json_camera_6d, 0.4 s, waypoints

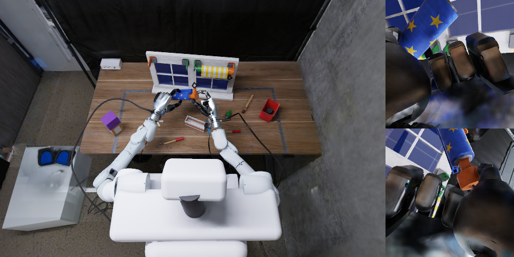R 13 -173 1257, -88 -47 3, -44 80 -40, 36, tips -24 -139 245, -23 -187 246, -5 -142 145, 20 -138 143, 37 -147 131. L -75 -184 1330, 66 -32 68, -16 -95 -28, 41, tips -45 142 232, -45 193 230, -20 155 132, 0 156 130, 15 166 116. Camera 1308, -2 -46 -89
{"right": {"position": [0.013, -0.173, 1.257], "rotation": [-0.163, 0.366, 0.916, -0.439, 0.805, -0.400], "gripper": 0.036, "thumb": [-0.024, -0.139, 0.245], "index": [-0.023, -0.187, 0.246], "middle": [-0.005, -0.142, 0.145], "ring": [0.020, -0.138, 0.143], "little": [0.037, -0.147, 0.131]}, "left": {"position": [-0.075, -0.184, 1.330], "rotation": [-0.736, -0.079, 0.673, -0.158, -0.946, -0.284], "gripper": 0.041, "thumb": [-0.045, 0.142, 0.232], "index": [-0.045, 0.193, 0.230], "middle": [-0.020, 0.155, 0.132], "ring": [0.000, 0.156, 0.130], "little": [0.015, 0.166, 0.116]}}

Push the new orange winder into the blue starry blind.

{"right": {"position": [0.010, -0.174, 1.260], "rotation": [-0.164, 0.367, 0.916, -0.439, 0.804, -0.401], "gripper": 0.013, "thumb": [-0.024, -0.138, 0.245], "index": [-0.024, -0.188, 0.246], "middle": [-0.005, -0.142, 0.145], "ring": [0.021, -0.138, 0.143], "little": [0.037, -0.147, 0.131]}, "left": {"position": [-0.075, -0.184, 1.330], "rotation": [-0.736, -0.080, 0.672, -0.158, -0.945, -0.285], "gripper": 0.015, "thumb": [-0.045, 0.142, 0.232], "index": [-0.045, 0.194, 0.230], "middle": [-0.020, 0.155, 0.132], "ring": [0.000, 0.156, 0.130], "little": [0.015, 0.166, 0.116]}}
